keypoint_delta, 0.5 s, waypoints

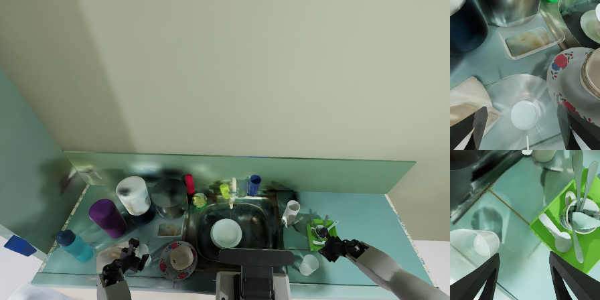R 502 1139 436, -25 88 40, 77 -7 63, 55. L -409 1160 414, 25 71 66, 93 0 -36, 79. Camera 1305, 1 71 70, 100 -1 0

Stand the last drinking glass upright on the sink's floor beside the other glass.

R502508442452481484480487528 L500456502461501514539499486
